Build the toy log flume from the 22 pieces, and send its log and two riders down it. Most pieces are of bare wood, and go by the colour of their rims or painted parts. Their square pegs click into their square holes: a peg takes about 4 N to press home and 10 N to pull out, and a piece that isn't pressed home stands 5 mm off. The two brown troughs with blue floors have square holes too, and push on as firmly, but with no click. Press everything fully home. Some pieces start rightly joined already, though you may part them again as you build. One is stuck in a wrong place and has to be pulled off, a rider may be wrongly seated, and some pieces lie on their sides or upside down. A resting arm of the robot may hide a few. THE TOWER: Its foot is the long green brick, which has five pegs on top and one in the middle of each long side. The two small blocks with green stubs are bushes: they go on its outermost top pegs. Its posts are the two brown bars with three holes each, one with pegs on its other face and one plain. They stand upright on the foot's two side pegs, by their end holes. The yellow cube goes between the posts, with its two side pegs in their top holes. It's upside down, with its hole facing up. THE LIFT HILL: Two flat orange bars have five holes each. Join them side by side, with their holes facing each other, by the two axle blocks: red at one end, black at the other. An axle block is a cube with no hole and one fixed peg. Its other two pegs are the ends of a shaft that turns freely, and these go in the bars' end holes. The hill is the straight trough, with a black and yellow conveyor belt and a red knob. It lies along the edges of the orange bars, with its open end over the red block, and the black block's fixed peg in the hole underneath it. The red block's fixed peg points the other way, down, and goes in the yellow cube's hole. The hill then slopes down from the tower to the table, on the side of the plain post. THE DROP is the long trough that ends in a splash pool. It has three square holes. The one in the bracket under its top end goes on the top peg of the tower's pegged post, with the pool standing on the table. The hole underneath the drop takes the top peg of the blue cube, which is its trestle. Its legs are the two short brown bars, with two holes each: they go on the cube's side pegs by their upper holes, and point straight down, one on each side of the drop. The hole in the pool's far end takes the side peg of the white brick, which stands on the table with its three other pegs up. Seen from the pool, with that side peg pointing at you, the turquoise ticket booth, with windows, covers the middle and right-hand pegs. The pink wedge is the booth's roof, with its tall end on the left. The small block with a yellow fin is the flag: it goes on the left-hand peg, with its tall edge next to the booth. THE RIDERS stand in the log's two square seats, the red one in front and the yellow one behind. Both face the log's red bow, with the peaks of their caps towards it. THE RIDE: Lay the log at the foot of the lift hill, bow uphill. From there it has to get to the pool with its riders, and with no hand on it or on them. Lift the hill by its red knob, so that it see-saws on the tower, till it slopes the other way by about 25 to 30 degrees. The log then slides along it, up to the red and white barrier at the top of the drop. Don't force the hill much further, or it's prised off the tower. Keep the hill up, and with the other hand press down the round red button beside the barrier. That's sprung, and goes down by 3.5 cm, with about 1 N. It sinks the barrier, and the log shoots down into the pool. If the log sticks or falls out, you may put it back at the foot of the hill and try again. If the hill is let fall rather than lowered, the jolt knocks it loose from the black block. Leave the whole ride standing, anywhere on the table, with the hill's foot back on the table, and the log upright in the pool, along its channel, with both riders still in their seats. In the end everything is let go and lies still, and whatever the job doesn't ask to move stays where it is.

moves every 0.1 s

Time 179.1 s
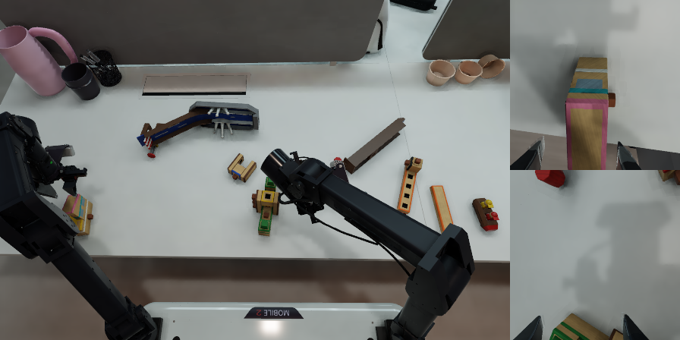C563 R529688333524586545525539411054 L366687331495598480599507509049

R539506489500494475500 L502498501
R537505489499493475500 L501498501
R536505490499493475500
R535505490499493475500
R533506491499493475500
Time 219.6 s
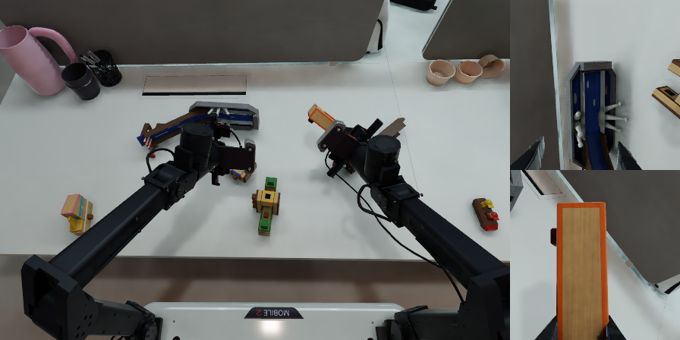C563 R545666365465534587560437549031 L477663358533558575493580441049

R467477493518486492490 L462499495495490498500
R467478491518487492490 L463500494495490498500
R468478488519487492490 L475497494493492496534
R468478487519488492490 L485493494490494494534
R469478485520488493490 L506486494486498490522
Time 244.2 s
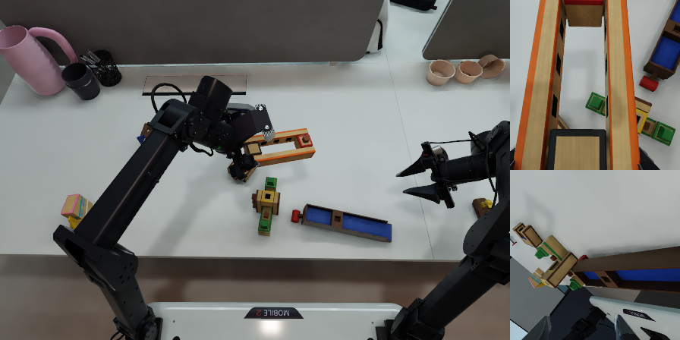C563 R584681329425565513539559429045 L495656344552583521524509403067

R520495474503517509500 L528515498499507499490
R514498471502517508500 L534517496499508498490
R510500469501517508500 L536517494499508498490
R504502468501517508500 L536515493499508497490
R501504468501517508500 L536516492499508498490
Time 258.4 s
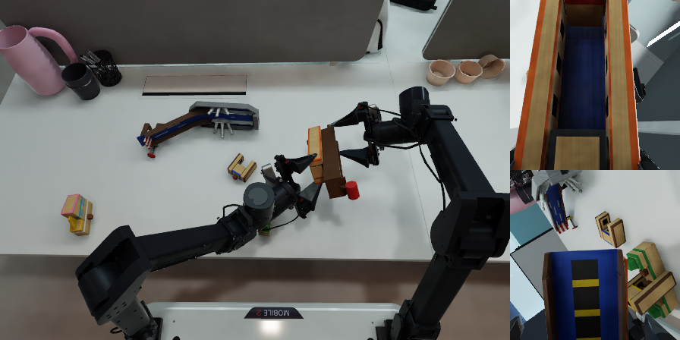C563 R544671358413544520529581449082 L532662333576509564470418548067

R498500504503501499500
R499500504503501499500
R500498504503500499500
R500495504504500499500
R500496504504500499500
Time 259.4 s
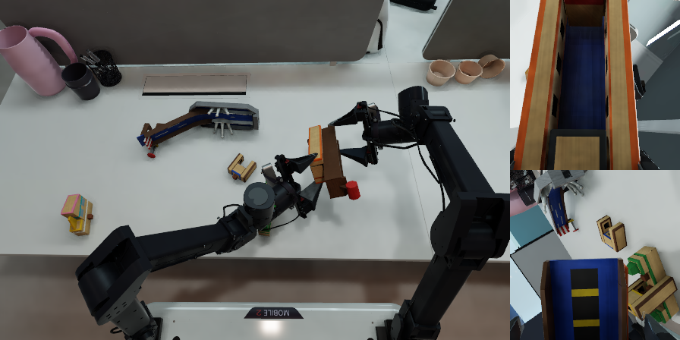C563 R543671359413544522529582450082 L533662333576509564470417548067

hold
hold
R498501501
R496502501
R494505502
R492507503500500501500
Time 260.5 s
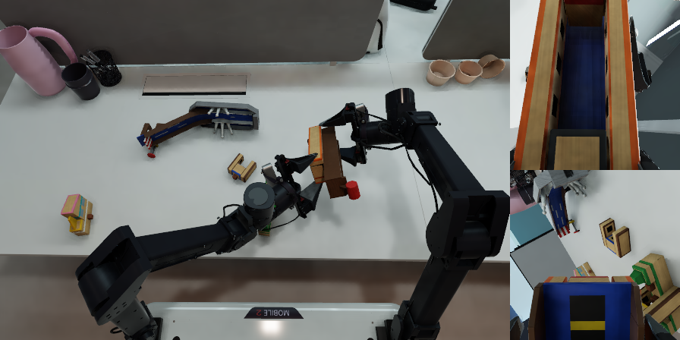C563 R537674360413543522529583453082 L533662333576509564470417548067

R495507502
R494507502
R493508502
R496506502
R497506502
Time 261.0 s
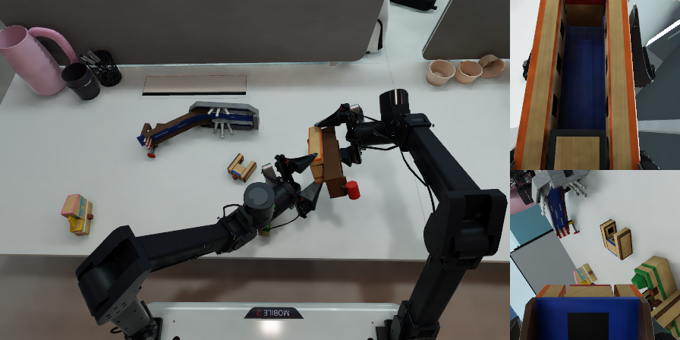C563 R535675361413543522529583453082 L533662333576509564470417548067

R496507502
R497506502
R499505501
R501504501498500500460
R501504501498500500460
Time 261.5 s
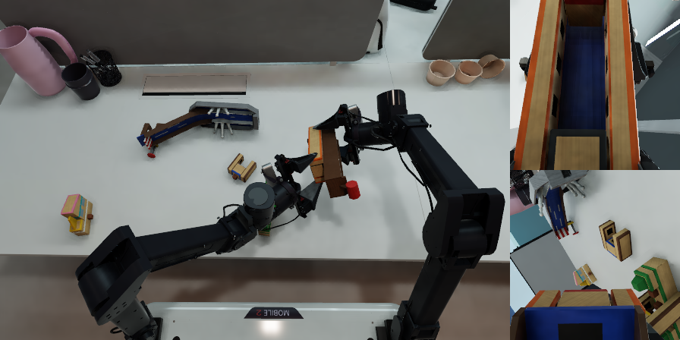C563 R533676361413544522529583452068 L533662333576509564469417547067

R500503501499500500460
R500503500499500500460
R500502500499500500460
R501502500499500500460
hold
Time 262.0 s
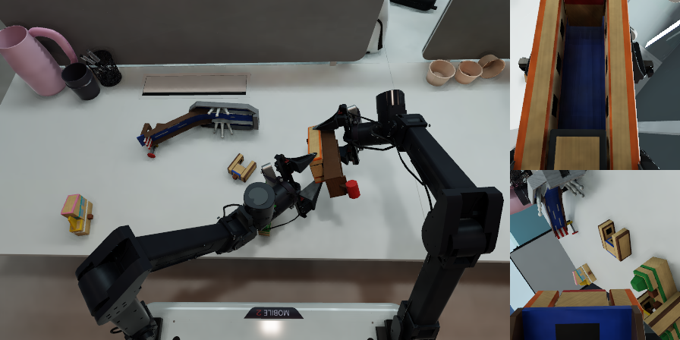C563 R533676361413544521529583452067 L532662333576509564469418548067

hold
hold
hold
L500501500500500500519
L500501500500500500519
L500501500500500500517
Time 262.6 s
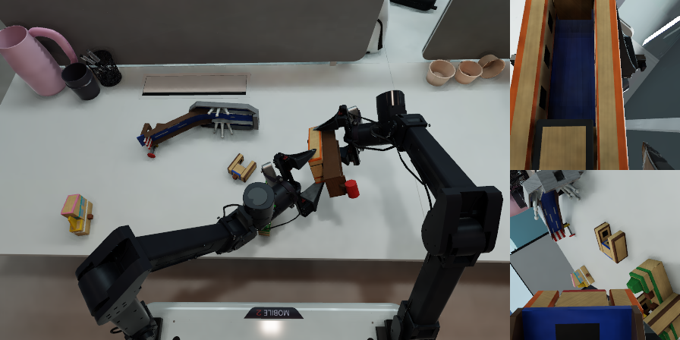C563 R534678361413545522530582451067 L533661333576507565468417546083

R498496499 L500505500
R494496498503497500490 L497505497
R492496497505496499490 L493505493
R486497495508493495490 L484503487
R483500494511491491490 L477502483499500502500
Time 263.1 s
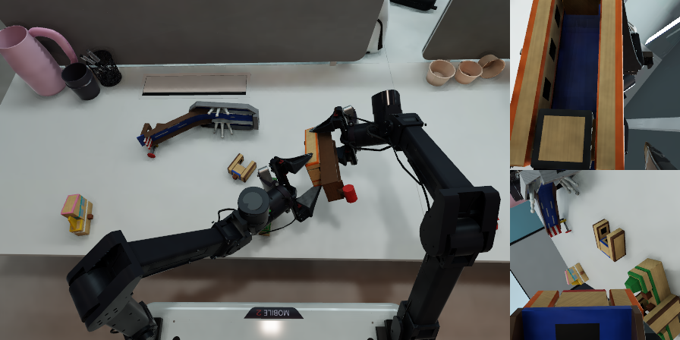C563 R532677360413546520534583455067 L530661330577508564469417547085

R481501493514488488490 L470502485499502504500
R483504493516488486490 L466501489500504505500
R485505493516487486490 L463502494501504506500
R484504490514487488490 L465513490499507509500
R482501489514486490490 L467517487498509509500
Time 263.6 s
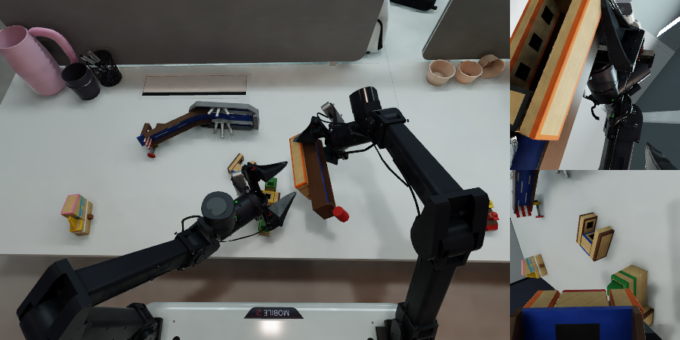C563 R523680356421559513557580485067 L513660323581512558479415548085

R483502489513486489490 L467517486498509509500
R485499489513485490490 L468518484498510508500
R486500489513485490490 L469519482497510508500
R487502488512485490490 L470519479497510507500
R486502488512485489490 L472519477497510506500
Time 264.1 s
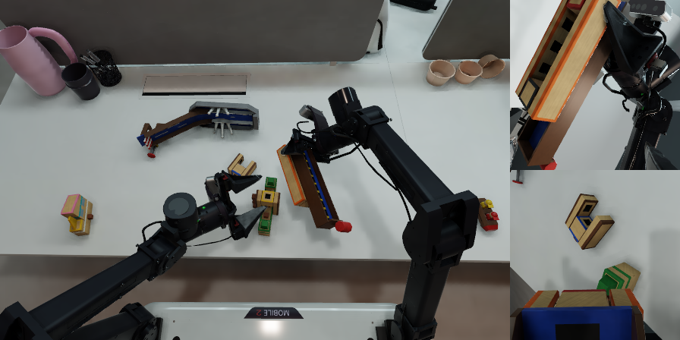C563 R516680351428569508569570515067 L498663316587519546493413549085

R487501488512484490490 L473520475496510505500
R488501487512484490490 L474520473496510504500
R490502487512484490490 L475521472496510503500
R490501487512484490490 L477521471495510502500
R491499488512484490490 L478521470495511501500
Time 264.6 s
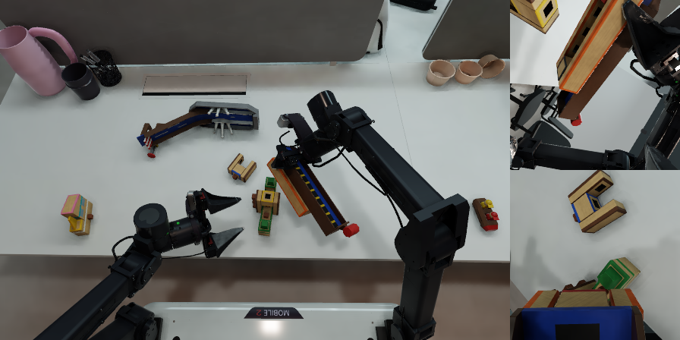C563 R511681346437577504571556542067 L486668306591522535501414551085

R492498488511483490490 L478521470495512499500
R493498487511483490490 L480522482496513497500
R493500487511483490490 L482521495496513494500
R494500487511483490490 L490519512498509495500
R495498488511483490490 L497515522500506497500
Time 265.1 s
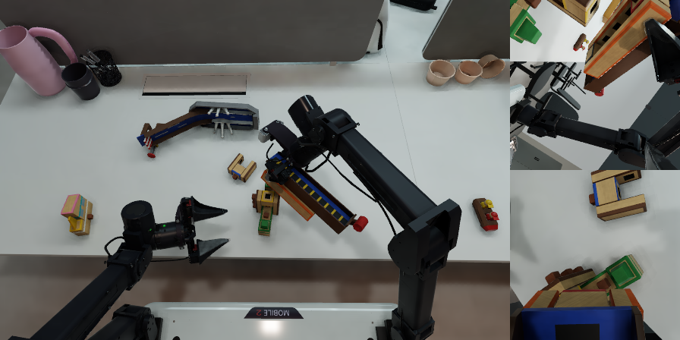C563 R507680340448585501561536571067 L477677304597518518506416554085

R496498489510483491490 L501511523
R497498489509484491490 L501510518
R497499490509485491490 L501510511
R498500490509485491490 L501509509
R498500490509484491490 L501509508
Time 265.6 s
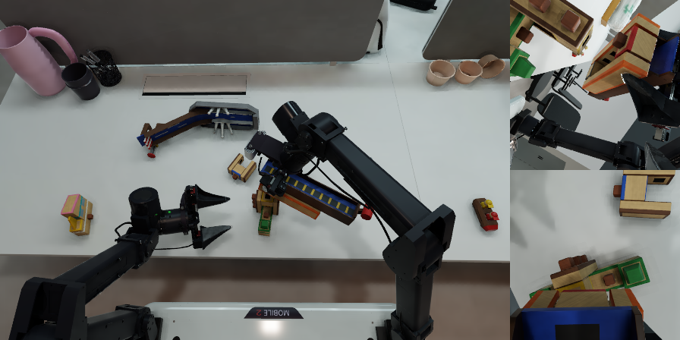C563 R504680335458591500544520588067 L478681312597517517506415552085

R499499490509483491490 L500509508
R499500490509483490490 L500510507
R499501490509483490490 L500510507
R500505492508485491490 L501511507
R501508494507488492490 L500511507
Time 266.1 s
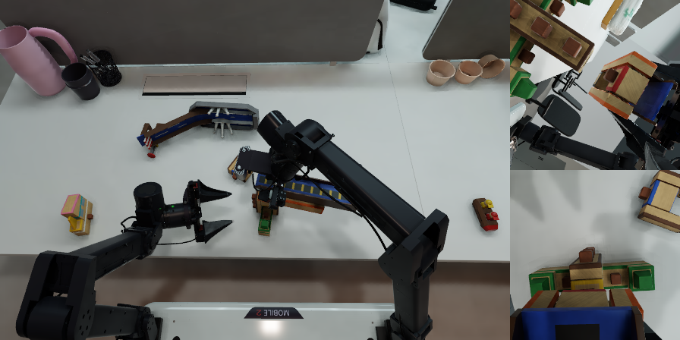C563 R502680330467595501521507598067 L478684317597517517506415552085

R503510498505493494490 L500511506
R503508501504497497490 L500510504
R503505503503499499490 L500509502
R503502503503500499490 L500509502
R503500503503500499490 L500509503
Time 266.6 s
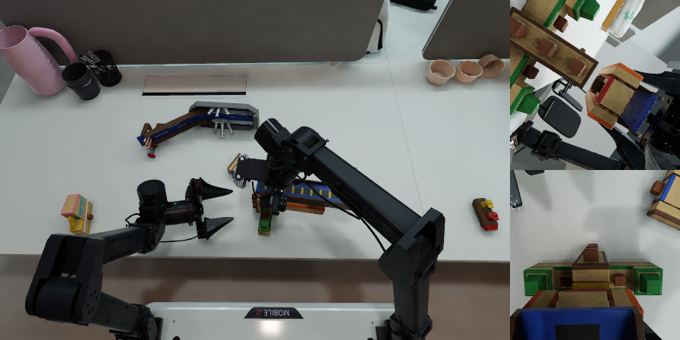C563 R502684329470595500516505599067 L479687320597517517506415552085

R503499503503500499490 L500509502
R503498503 L499507501
R503497503 L499506500
R503497502 L499505499
R503497502 L500505497
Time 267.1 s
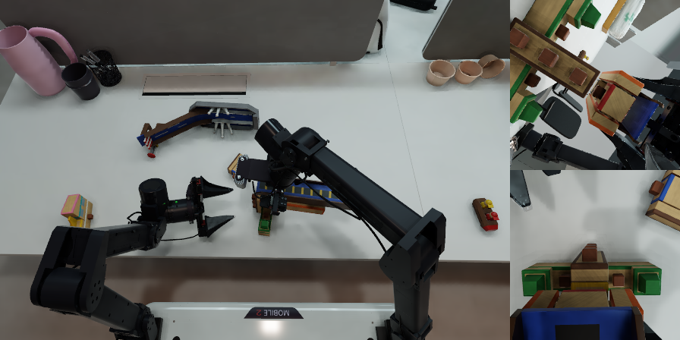C563 R503684329470595501516504599067 L479689321597517517506414552085

R502498502 L500504497
L500504497
L500505497497500500500
L500505497497500500500
L499504497
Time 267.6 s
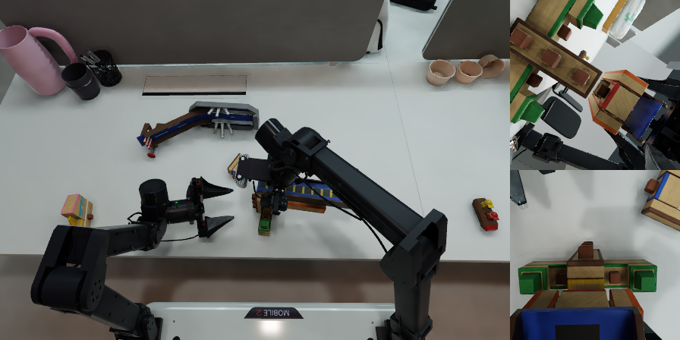C563 R503684329471596503516502599067 L479689321597517517506415552085

L500502498
L500502499
L500501499
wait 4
R500501500
R500502500500500499490
R499503500
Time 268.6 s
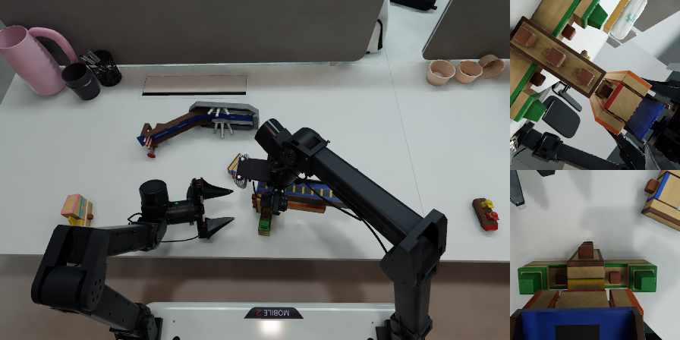C563 R503684329471596503516502599067 L478690321597517517506416553085

R499505501500501498490
R500506501
R500507501
R500507501
R500507501
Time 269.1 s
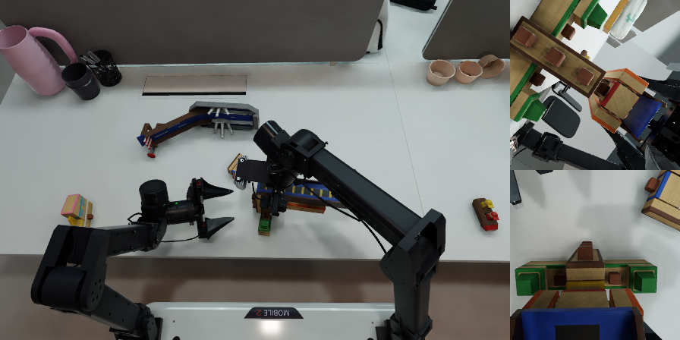C563 R503685330472596504516501599067 L478690321597517517506416553085

R500507501
R500507501
R500507501
R500506500
R500505500
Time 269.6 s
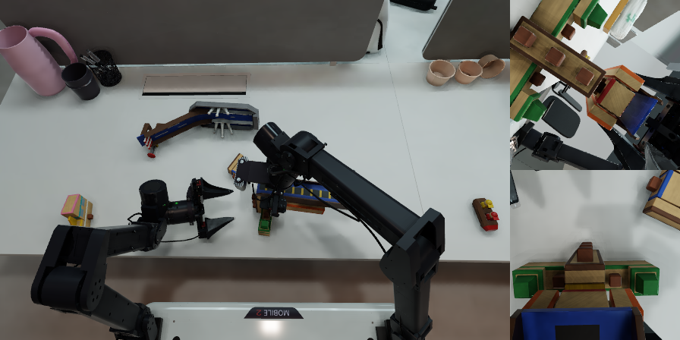C563 R503686330472596504516501599067 L479690321597517517506416553085

R500503501
R500503501
R500503500
R500503501
R500503501
R500501500
R500500500
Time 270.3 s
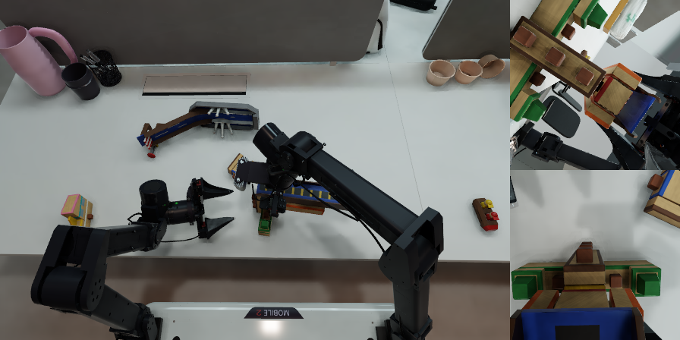C563 R503687330472596503517502599067 L479690321597517517506416553085

hold
R502505499499500499490
R503509498498500497490
R504511498498500497490
R505514497498500497490
R507518495496500495490
R510521493495500493490
R510521492495500493490
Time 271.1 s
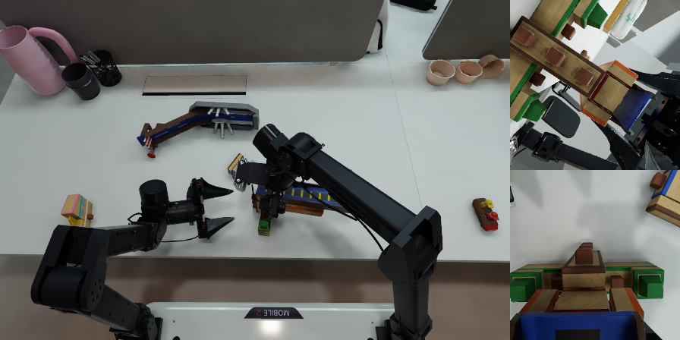C563 R503689330472596503517502599067 L479690321597517517506416553085

R509520492495500493490
R509519493495500493490
R509519493495500494490
R509519492495500494490
R506513494496500496490
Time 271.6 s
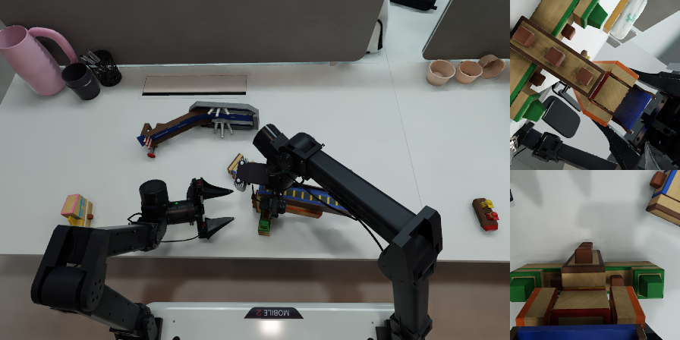C563 R503689330473596503517502599067 L479690321597517517506416553085

R504507496498499497490
R501501498499499499490
R499496499500499501490
R499497499
R499498500
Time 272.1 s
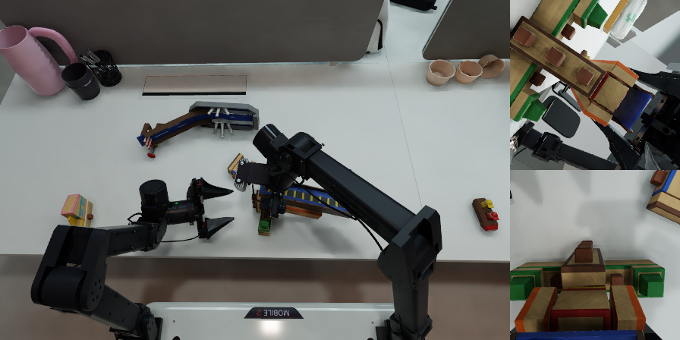C563 R503689330473596502517502599067 L479690321597517517506416553085

R499497500
R500497500
R500498500
R500498500
R499498500
R499498500
R499498500
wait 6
R500500500501500501490 L500501501502500501500
R500501500501500503490 L501501503505499502500
R500502501501500507490 L501502507511497505500
R499502501502500511490 L501502511516496508500
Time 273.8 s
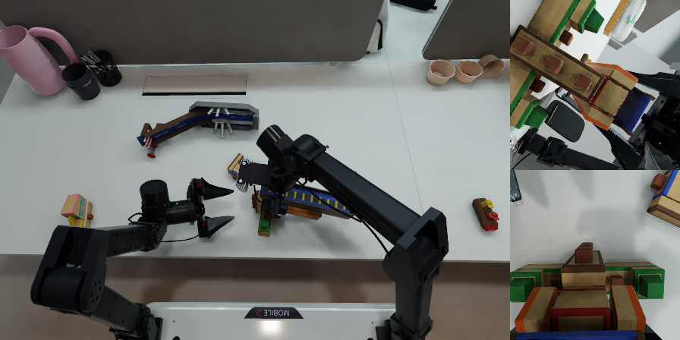C563 R503689329468595503517502599067 L479690322596519520508412547085

R498501502503500514490 L501503512520496510500
R498501502503500515490 L500504513521496510500
R497502502503499515490 L500504513521496511500
R497501502503499515490 L500502514521496512500
R497501502502499513490 L499502514521496512500
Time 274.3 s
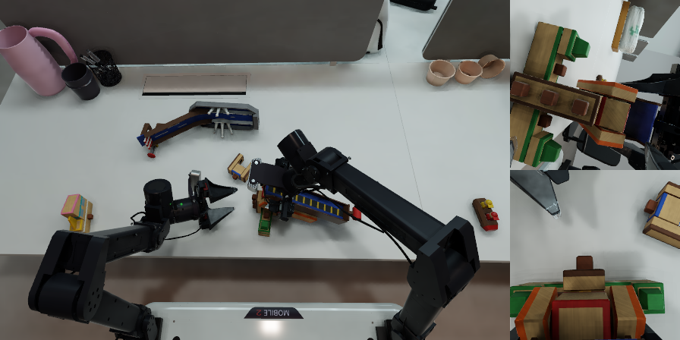C563 R503689329449586506516503599067 L479692325592526529519405523085

R497501502502499511490 L498503514521496512500
R497501501502500509490 L498504513520497513500
R498501501502500507490 L498503513521497513500
R498501502501500505490 L498504513520497514500
R498501502501500504490 L497503513520497514500
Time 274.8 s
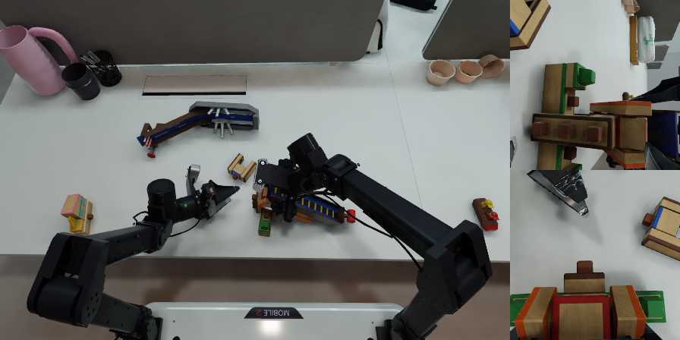C563 R502689329439579508515502599067 L478694331585533542538408494085

R498501501 L496504513520498515500
R498501501 L496505513520498515500
R499501501 L496505513519498515500
R499501502 L496505513519498515500
L495507513519498516500
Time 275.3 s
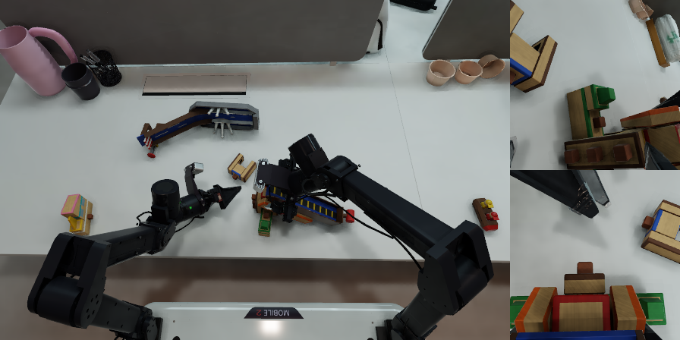C563 R502689329438578508515502599067 L477696336577537552557423471085

L495507512519498516500
L494508512518499517500
L494507512518499517500
L494508512518499518500
L494507512518499518500
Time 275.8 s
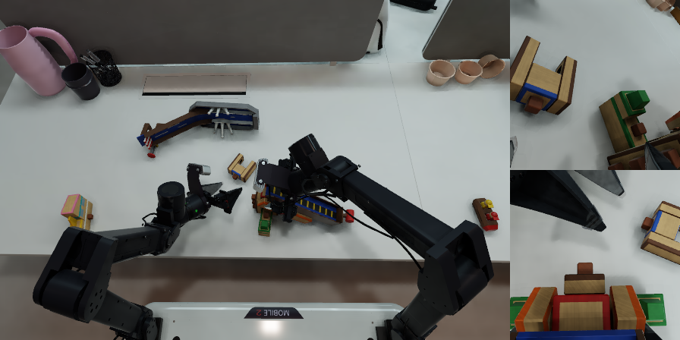C563 R502689330437578508515502599067 L475699340567541562573449455085

L493508511517499518500
L493508511516499518500
L493508511516499518500
L493508511516499519500
L494508511515499518500
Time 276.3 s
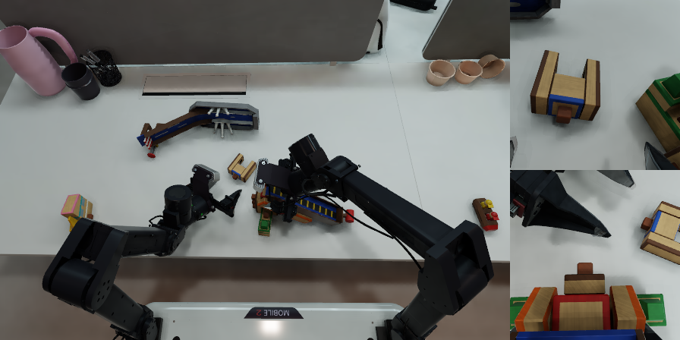C563 R502689330437577508515502599067 L473703343556543570582481446085

L494508512514499517500
L496506512511499513500
L499503512508499509500
L500501511506499506500
L501501509504498503500
